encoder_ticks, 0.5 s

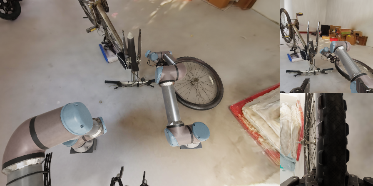R joints 97 -17 43 -76 -142 49, 737 -389 122, -29 -84 -47, 19 43 -88, 50. L joints -68 -77 79 -23 -55 7, -186 13 582, 93 -24 -30, -22 -97 10, 87. Camera -172 -5 1198, 50 -3 -87, -4 -100 1
3151,1850,2535,1186,431,2607,50,1279,1174,2946,1792,1425,2127,87

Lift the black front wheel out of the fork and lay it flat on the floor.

3151,1858,2522,1204,431,2615,88,1279,1174,2946,1792,1425,2127,88
